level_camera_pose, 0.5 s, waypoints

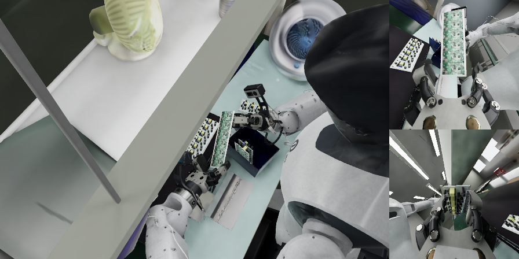R 113 918 533, -82 -51 -25, -57 72 41, 44. L 67 950 403, 59 15 79, 68 -61 -39, 88. Camera 1187, 0 88 48, 100 0 0
R528729383418449475443572541044 L517738351559515579568439461088

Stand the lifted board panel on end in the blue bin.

R534718391421461452439556556000 L513739339555525580579453460088
